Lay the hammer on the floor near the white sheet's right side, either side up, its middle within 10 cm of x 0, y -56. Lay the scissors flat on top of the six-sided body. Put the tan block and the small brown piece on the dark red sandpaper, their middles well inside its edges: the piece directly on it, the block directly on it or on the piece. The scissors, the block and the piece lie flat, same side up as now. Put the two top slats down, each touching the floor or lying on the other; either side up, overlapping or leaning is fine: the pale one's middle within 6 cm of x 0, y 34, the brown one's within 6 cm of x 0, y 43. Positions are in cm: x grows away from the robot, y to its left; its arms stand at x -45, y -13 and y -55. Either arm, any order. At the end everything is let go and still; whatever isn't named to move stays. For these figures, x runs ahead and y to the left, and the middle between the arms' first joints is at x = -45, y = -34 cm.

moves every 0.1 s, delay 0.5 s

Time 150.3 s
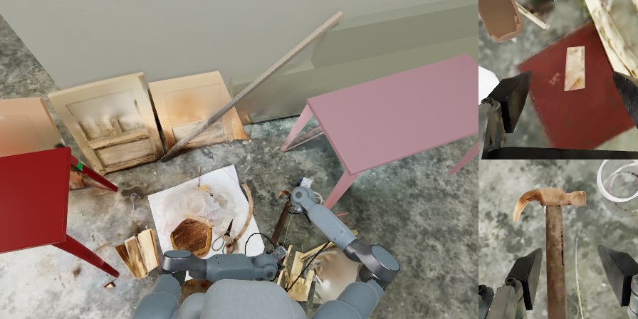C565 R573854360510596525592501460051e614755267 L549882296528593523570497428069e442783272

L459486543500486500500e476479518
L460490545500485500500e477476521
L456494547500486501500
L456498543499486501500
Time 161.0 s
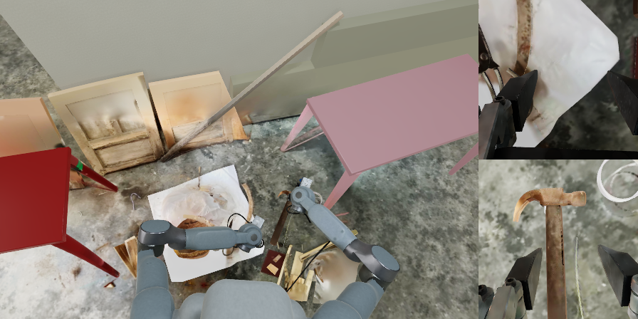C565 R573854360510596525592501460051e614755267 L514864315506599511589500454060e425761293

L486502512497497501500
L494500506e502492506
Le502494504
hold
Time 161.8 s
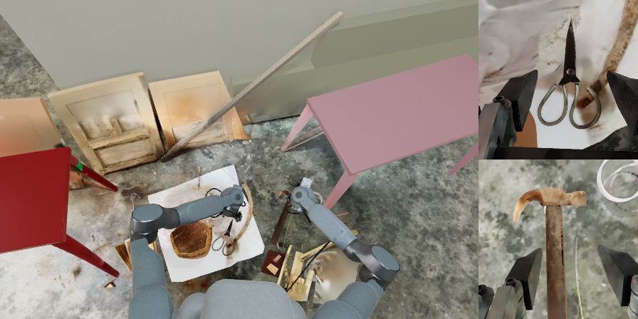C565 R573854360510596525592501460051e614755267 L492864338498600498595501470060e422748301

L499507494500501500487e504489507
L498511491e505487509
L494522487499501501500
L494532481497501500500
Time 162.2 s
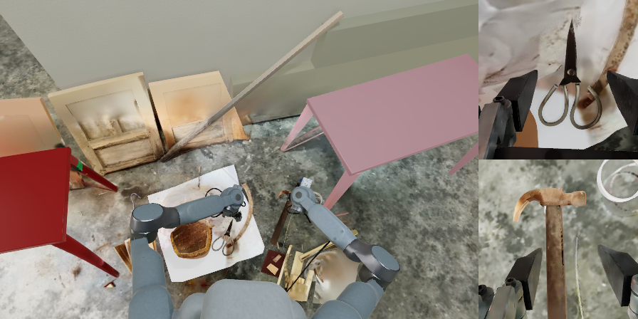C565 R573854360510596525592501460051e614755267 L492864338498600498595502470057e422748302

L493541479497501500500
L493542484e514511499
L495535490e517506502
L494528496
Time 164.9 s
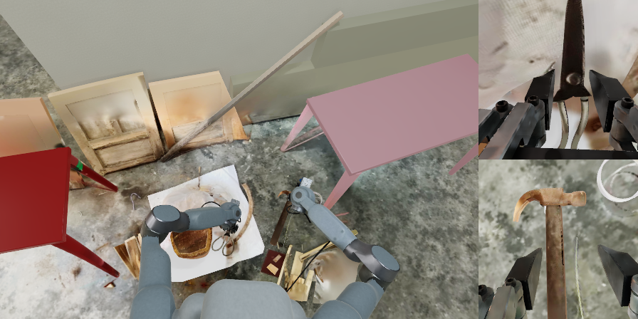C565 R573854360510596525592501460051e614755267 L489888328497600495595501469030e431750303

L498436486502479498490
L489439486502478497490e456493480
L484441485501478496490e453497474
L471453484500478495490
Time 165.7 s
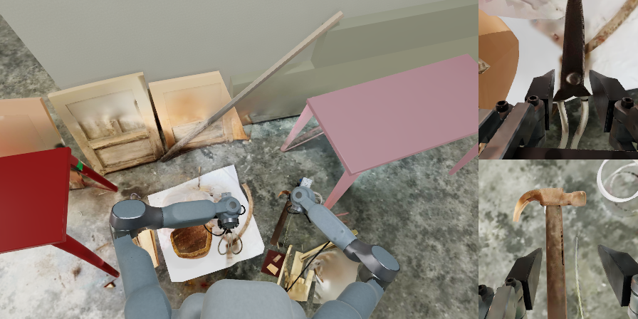C565 R573854360510596525592501460051e614755267 L488843322499600499598501519030e407735300

L444493494498489500490
L456507495497492500490
L467517498498494500490
L480524498499496500490
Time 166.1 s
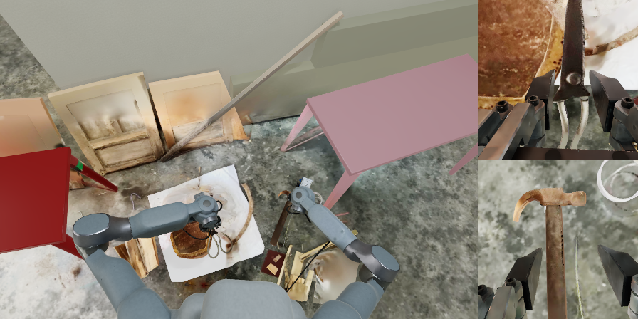C565 R573854360510596525592501460051e614755267 L470829317503600499589498545030e387729286

L487525497e499513493
L495520497e502514496
L499515499
L501507501
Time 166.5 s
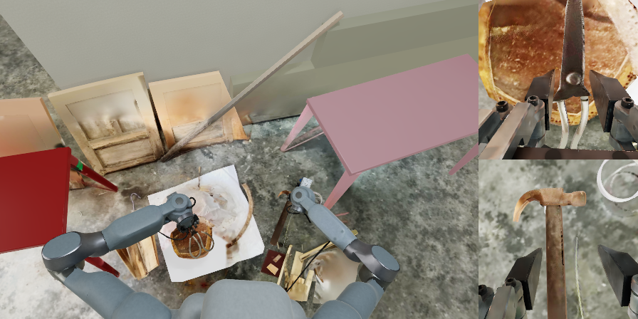C565 R573854360510596525592501460051e614755267 L449829316504600497582499557030e375726272

L501502500
hold
hold
L501500501499500500540
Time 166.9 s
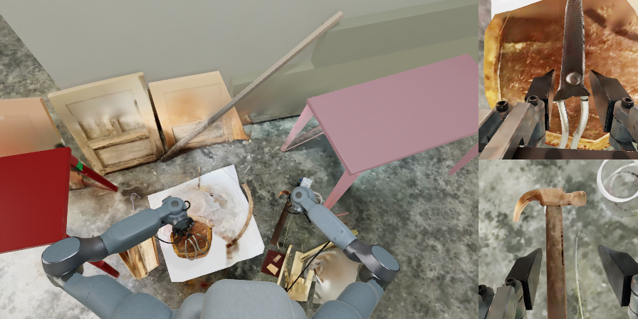C565 R573854360510596525592501460051e614755267 L444837315503600496581500559030e374729268

L501500501499500500540
L500500501500500500535
L499500500500500500516
L499500500500500500505
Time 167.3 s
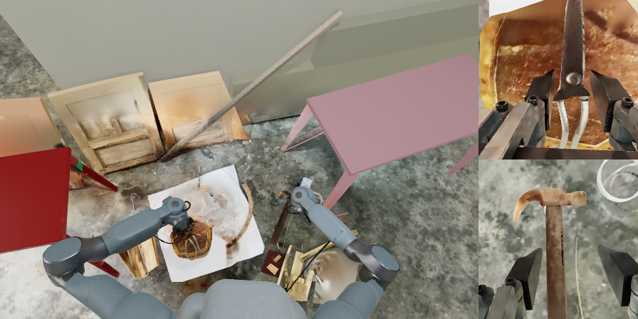C565 R573854360510596525592501460051e614755267 L444838315503600496581500559030e375730269

hold
hold
hold
L499489499
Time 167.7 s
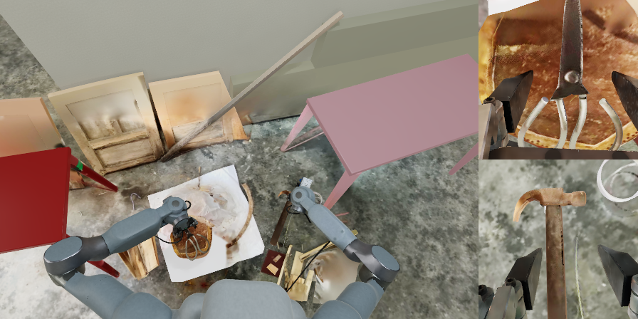C565 R573854360510596525592501460051e614755267 L445838316503600495581500559069e375730269

L497478499501500501500
L487468498505502503500
L479465494507503504500
L462474486511505507500
L452484483514507509500
L447498474514508510500
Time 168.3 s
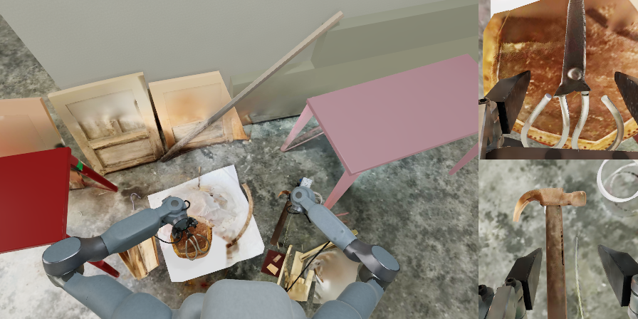C565 R573854360510596525592501460051e614755267 L444836315503600495581500559071e374728267

L447507472515508509500
L449519470513507508500
L451527471512506508500
L456537473510505507500
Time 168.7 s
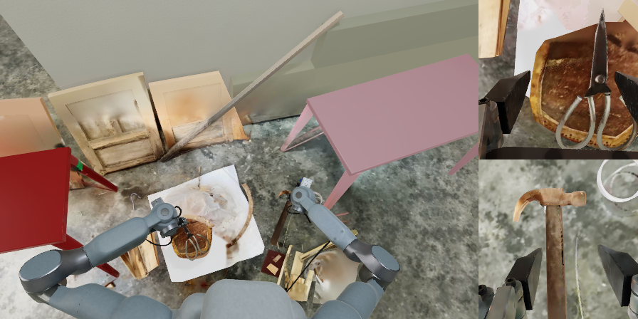C565 R573854360510596525592501460051e614755267 L431824314495599510583499555071e367720255

L458544473509504506500
L468540479506503504500
L477533482502501503500
L489517493
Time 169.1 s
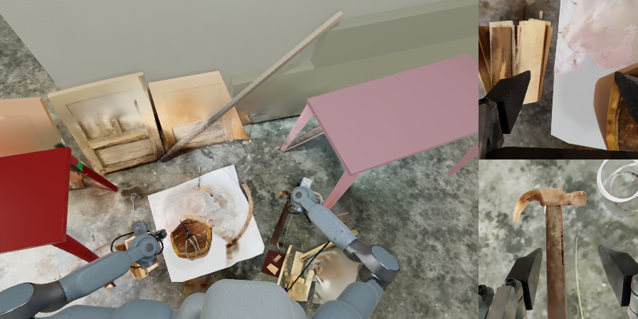C565 R573854360510596525592501460051e614755267 L408827309485592536590497544071e362708235

L495508495
L499502498
L500501498
L500501498
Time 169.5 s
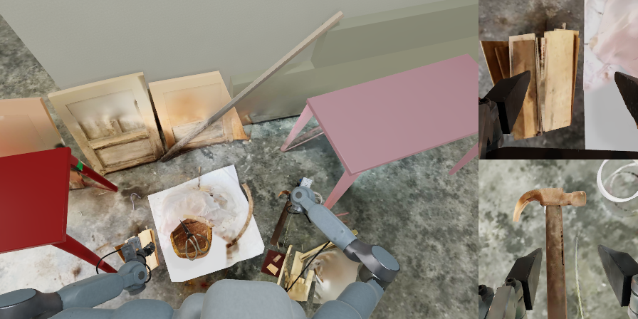C565 R573854360510596525592501460051e614755267 L395841303482585549592497539071e362705233

L500501498
hold
hold
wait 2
L499508500
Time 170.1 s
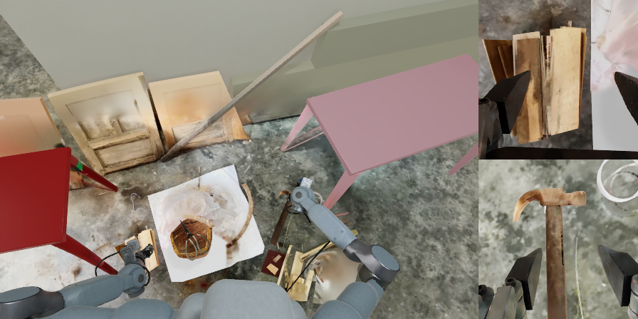C565 R573854360510596525592501460051e614755267 L393843301481585550592498539071e362707234

L499515501
L498527501499500500500
L497535502
L496540501
L494542501499500500500
L494543500
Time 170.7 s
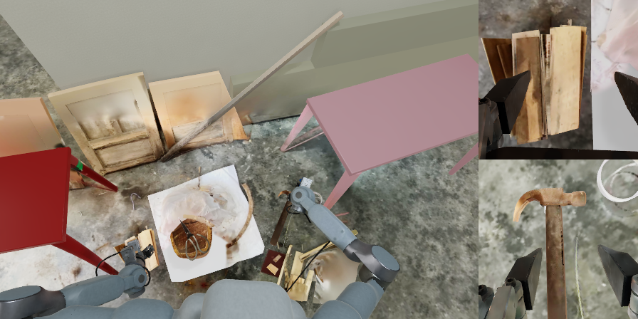C565 R573854360510596525592501460051e614755267 L393845301481585550592498539071e362709236

L494541501
L495534499
L495526499
L496518500
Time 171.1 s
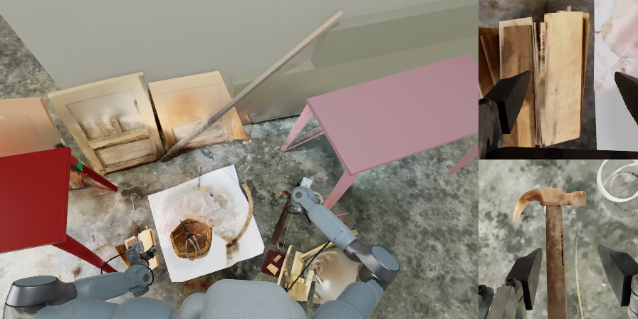C565 R573854360510596525592501460051e614755267 L393859302482585549592498539071e364718243

L498513500e503511498
L498506500e501506496
L498502501
L499500503
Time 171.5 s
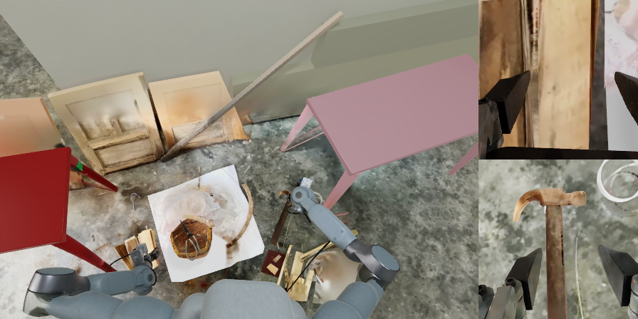C565 R573854360510596525592501460051e614755267 L393874302482585549592498539071e367729250

L500500502
hold
L500499502
hold
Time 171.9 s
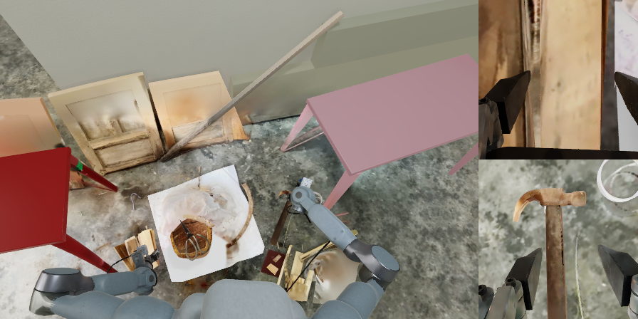C565 R573854360510596525592501460051e614755267 L392879302481586548592498539071e368733250

hold
hold
hold
L500500501499500500465
L500500500499500500465
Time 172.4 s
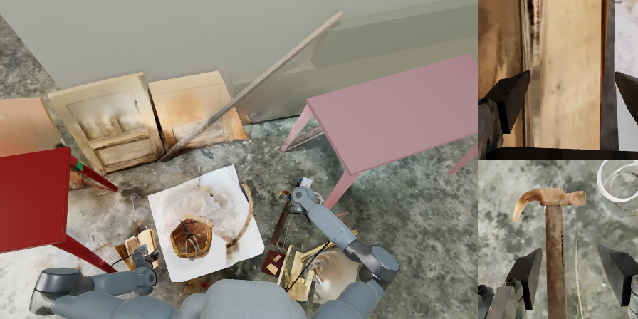C565 R573854360510596525592501460051e614755267 L392879302481585548592498539071e368733250

L499499502500500500474
L499499500500500500487
L500500500500500500487
L501500500500500500487
L500489501
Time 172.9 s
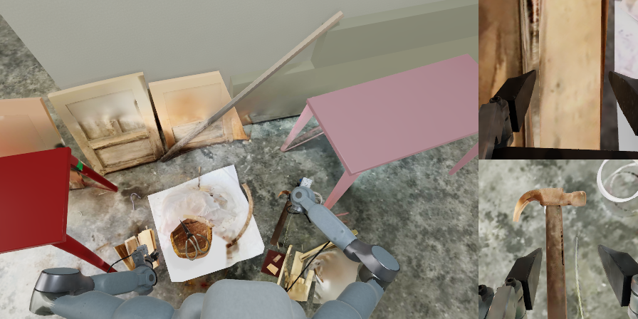C565 R573854360510596525592501460051e614755267 L392879302481586548592498539056e368733250

L499478502
L493473507500498500490
L491474512500496500490
L479485523501493500490
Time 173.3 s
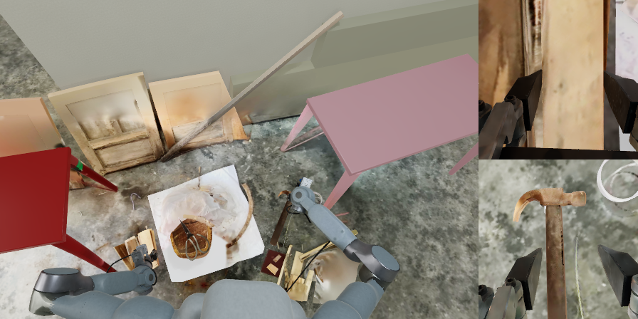C565 R573854360510596525592501460051e614755267 L392879302481586548592499539050e368732250

L470496530501490500490
L457500539501484501490
L452499544501479501490
L448497548501479501490
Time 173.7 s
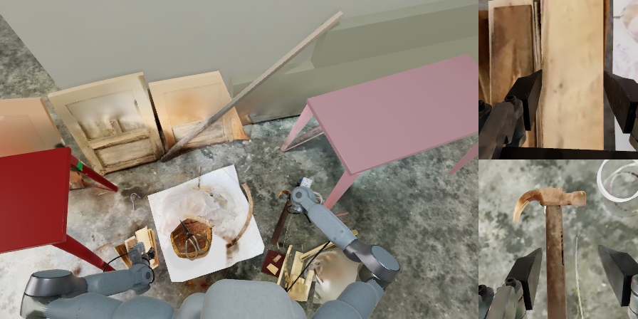C565 R573854360510596525592501460051e614755267 L389871304480586547591499541050e366727248

L447496547502480500490
L446498547502482501490e509519513
L447502546501485502490e513524517
L452511541500488501490
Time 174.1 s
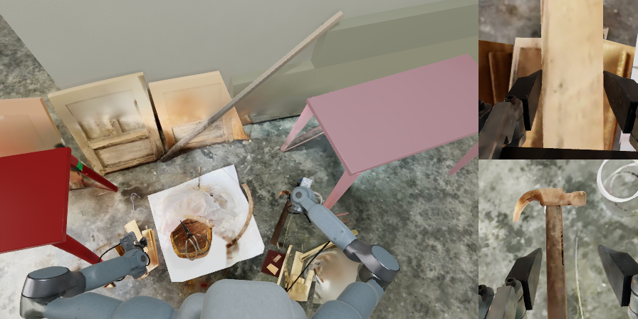C565 R573854360510596525592501460051e614755267 L377869315472586542582499557050e366726249

L454516537500490502490
L464525529500493502490
L473532519500495501490
L481532507500497501490
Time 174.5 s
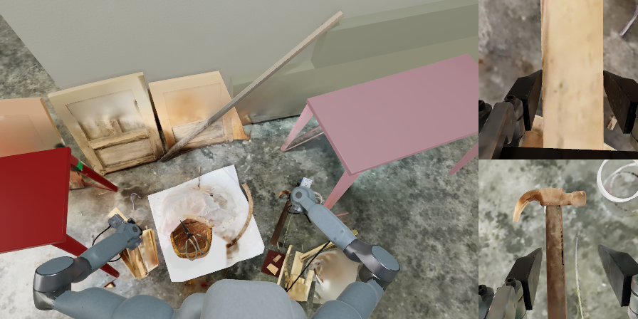C565 R573854360510596525592501460051e614755267 L358869334462586534564497577050e370733255

L485527500
L490519496
L494514497
L495507497
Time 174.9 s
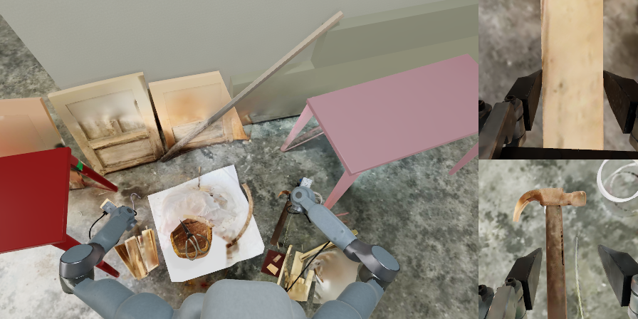C565 R573854360510596525592501460051e614755267 L346878349459586530555498583050e379744265

L497503497
L498501498
L499501498
L500501498
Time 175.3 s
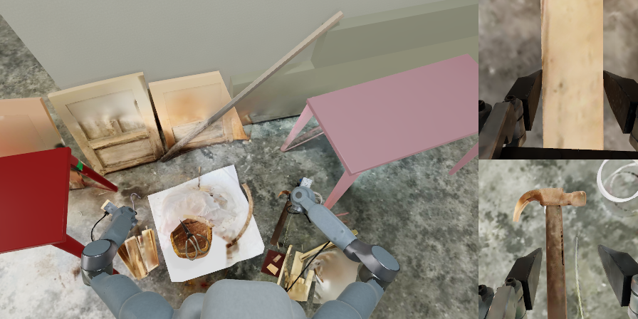C565 R573854360510596525592501460051e614755267 L342888350458586529554498584050e388754270

L500501498
hold
hold
hold
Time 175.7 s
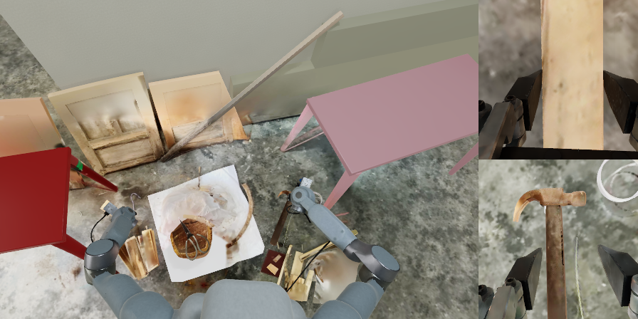C565 R573854360510596525592501460051e614755267 L341889350457586529553498585050e389755271

hold
L500500500500500500520
L500500500500500500520
L500500500500500500516
L500500500500500500505
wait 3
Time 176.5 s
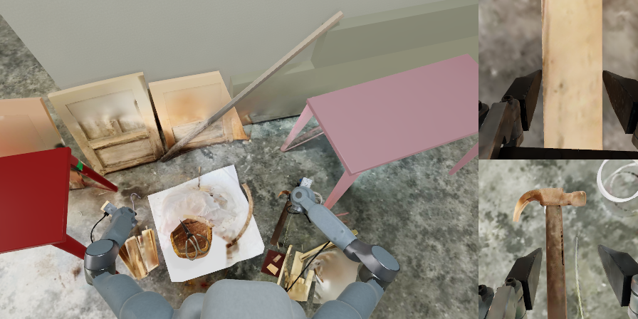C565 R573854360510596525592501460051e614755267 L341889350457586529553498585058e389755271

L501491500
L502482500
L510468500499500501500
L521460499498500501500
L539459494498501500500
L550462488498502501500
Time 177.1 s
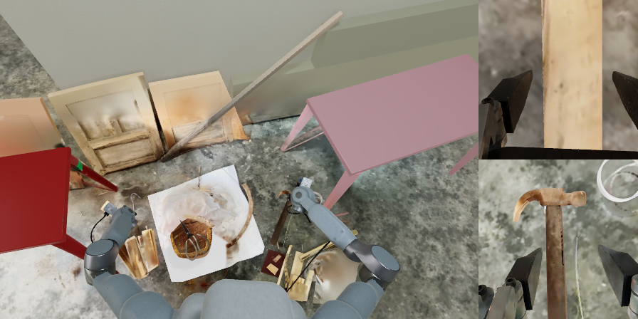C565 R573854360510596525592501460051e614755267 L341889349457586529553498585068e388754270

L551466476499506500500
L548468468500509498500e477472467
L537471455500512498500e477468459
L536474451501514497500
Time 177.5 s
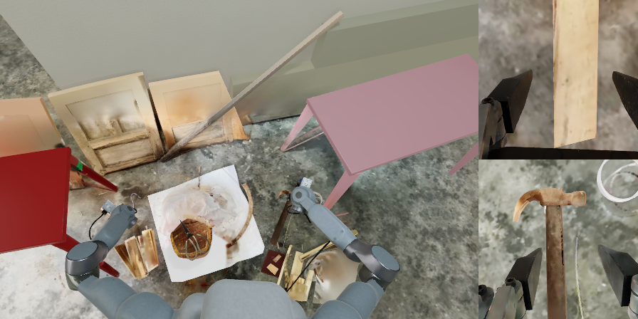C565 R573854360510596525592501460051e614755267 L344875347454585526552502586068e379744266

L534480446501515497500
L534485444501516498500
L533491440501516499500
L532493438501515499500
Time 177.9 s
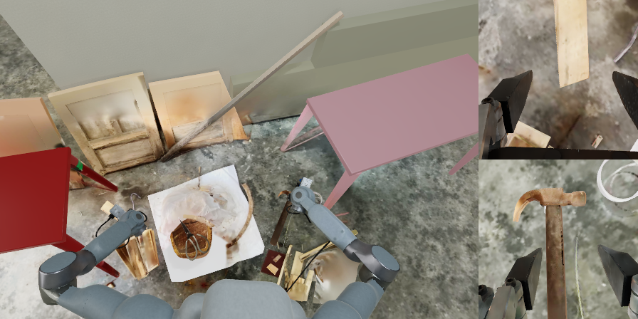C565 R573854360510596525592501460051e614755267 L360861336456585529559503581068e370732256

L530497438500513499500
L528499441500512500500
L522501454500509500500
L515502464499505500500
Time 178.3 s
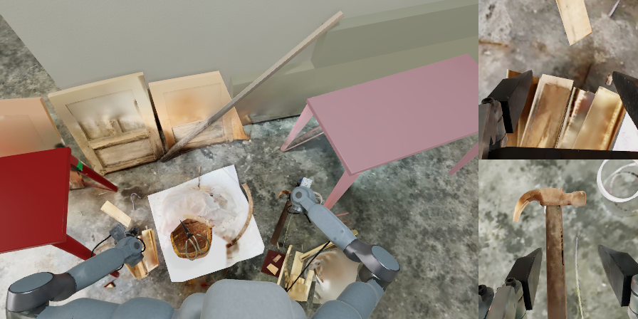C565 R573854360510596525592501460051e614755267 L371852316465584541575499566068e363717242

L507500483
L502501493
hold
hold
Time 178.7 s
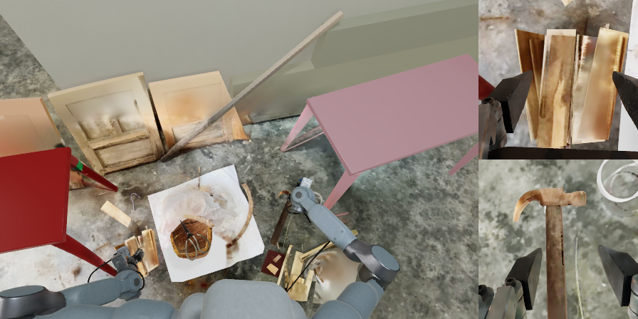C565 R573854360510596525592501460051e614755267 L381850294473583549586498551068e362709236

L498508500501500501489
L497516500501501501489
L495531497500501501492
L492540498
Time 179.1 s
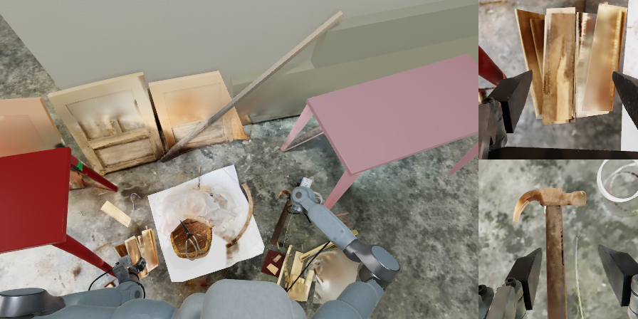C565 R573854360510596525592501460051e614755267 L384850287474583549588498548068e362708235

L493546497
L492547498500501501500
L493540499
L493532498
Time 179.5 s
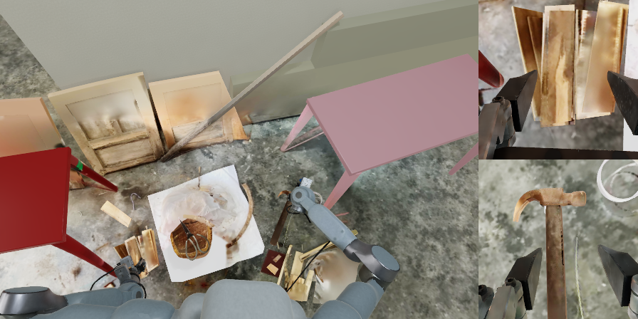C565 R573854360510596525592501460051e614755267 L384855288474582550588498548059e363713237

L495522499e505521495
L497516499e504516492
L496507500
L498502502
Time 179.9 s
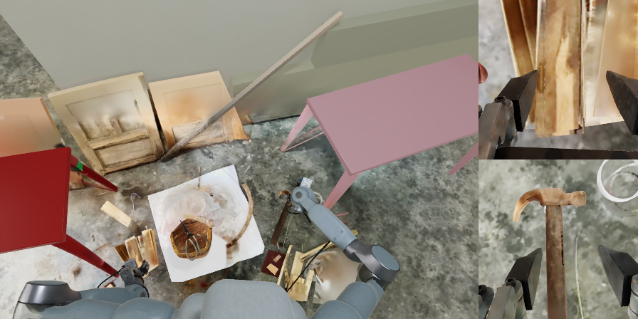C565 R573854360510596525592501460051e614755267 L383872287475582551588498547058e365727241

L499500502
hold
hold
hold
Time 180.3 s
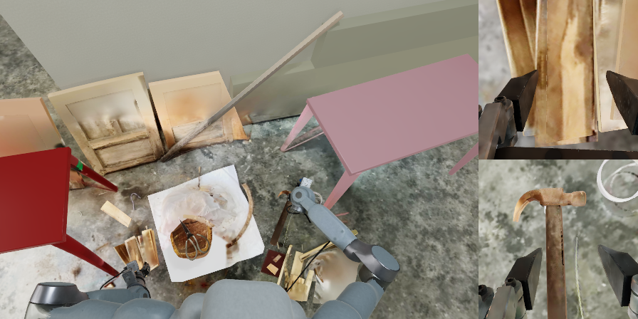C565 R573854360510596525592501460051e614755267 L382880287475582551588499547058e367734241

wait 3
L501501500501500500468
L501501500501500500468
L500501500500500500478
L500500500500500500487
L500500500500500500487
L500500500500500500487
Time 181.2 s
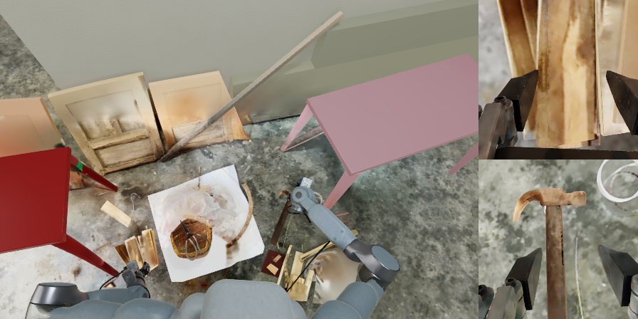C565 R573854360510596525592501460051e614755267 L382881287474582551588498547054e367735241

L499489502500499501490
L498478503
L494472515500494500490
L490471526500490500490
L483477546502484501490e499496499
L475486554501480502490e503510503
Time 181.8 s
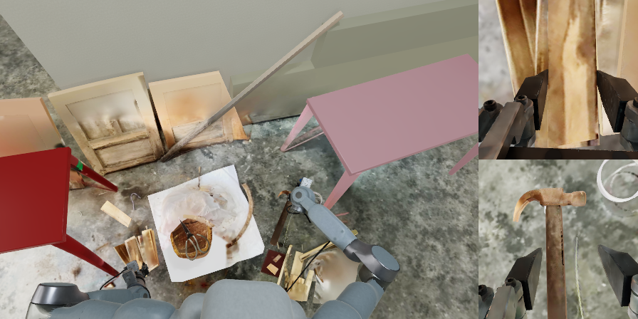C565 R573854360510596525592501460051e614755267 L381880287474582551588499547040e367734241

L469493559501478503490
L462496559501478503490
L456500556502480503490
L450502552502482503490
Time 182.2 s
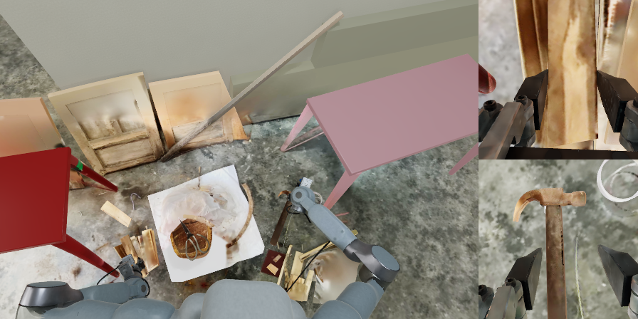C565 R573854360510596525592501460051e614755267 L377871293467582546582501557040e365728241

L445506544501486502490
L441507540501490501490
L439510532501493501490
L440512527501495500490
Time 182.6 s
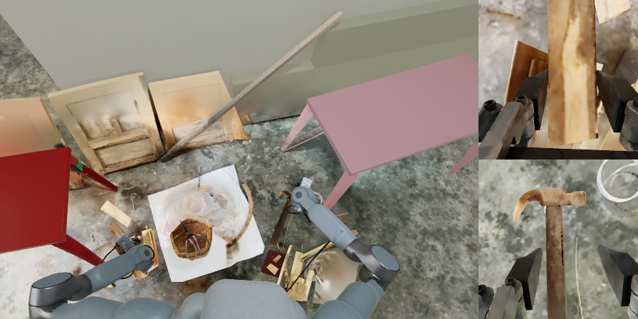C565 R573854360510596525592501460051e614755267 L365870314453582533562504579040e368735245

L453519518e519526513
L462522512e522528514
L478525503
L485521499500498500490
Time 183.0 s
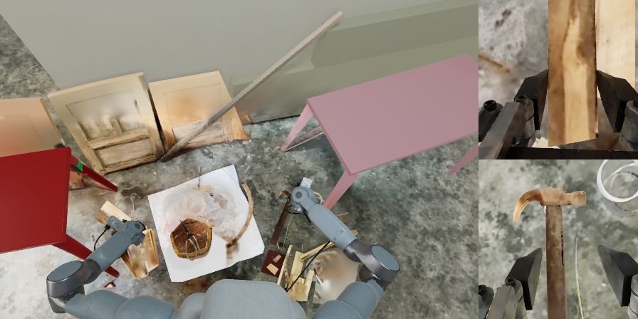C565 R573854360510596525592501460051e614755267 L346874331448581525548504588040e374745253

L491514499
L494511499
L497505500
L498501500
